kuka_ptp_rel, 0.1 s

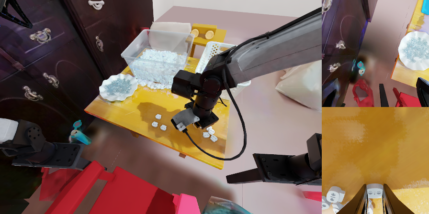R joints 64 108 65 -48 0 -57, 140 -115 15, 0 -2 -100, 86 51 -1, 22. L joints 13 78 98 -84 5 12, 277 450 313, 45 1 -89, 0 -100 -1, 98. Camera -80 -1 425, 59 6 -81, 6 -100 -2

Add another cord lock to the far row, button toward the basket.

R: PTP_REL {A1 0.05, A2 -0.64, A3 1.13, A4 -1.66, A5 0.00, A6 0.07}
R: GRIP(17.1)
